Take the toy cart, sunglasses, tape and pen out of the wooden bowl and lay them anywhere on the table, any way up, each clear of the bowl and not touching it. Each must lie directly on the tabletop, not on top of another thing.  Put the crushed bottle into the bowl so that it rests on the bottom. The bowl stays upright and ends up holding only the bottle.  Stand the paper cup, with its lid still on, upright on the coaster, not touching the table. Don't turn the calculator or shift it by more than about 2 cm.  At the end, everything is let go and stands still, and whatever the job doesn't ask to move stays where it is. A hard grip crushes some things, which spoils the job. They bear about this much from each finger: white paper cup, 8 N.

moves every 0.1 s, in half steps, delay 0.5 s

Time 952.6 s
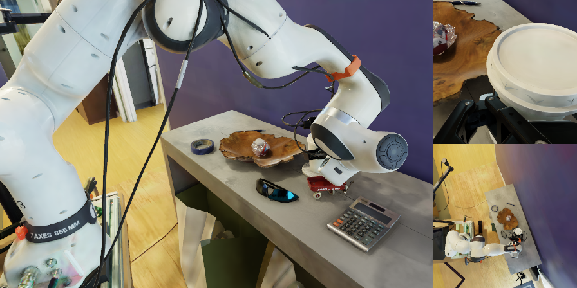C528 R574612432496550587600501505070e484504369

R498500499500500500515
R498500499500500500505
hold
hold
hold
hold
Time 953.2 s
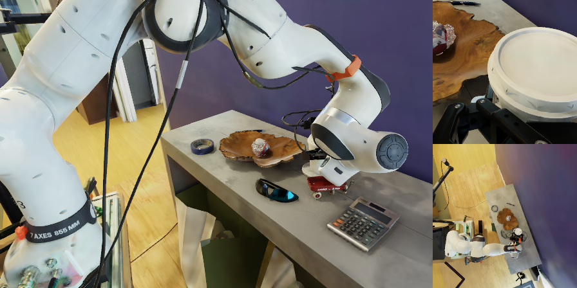C528 R574612432496550587600501504089e484504369

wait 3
R499494487
R501486475
R500474454
R499462437
R494442424
R488428416
R481408418497494503500
R477394425497494503500
R473392441496494505500
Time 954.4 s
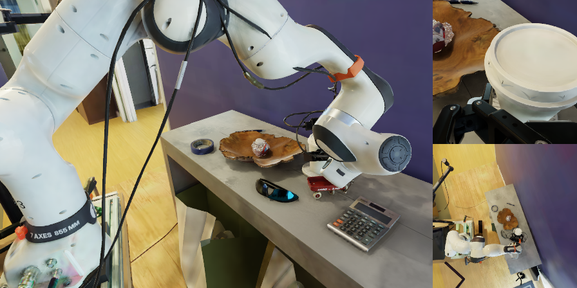C528 R576611428498549587600500502088e484503367

R470396452496496507500
R469428471498496508500
R467458483497496510500
R467482491497496510500
R469496493495496509500
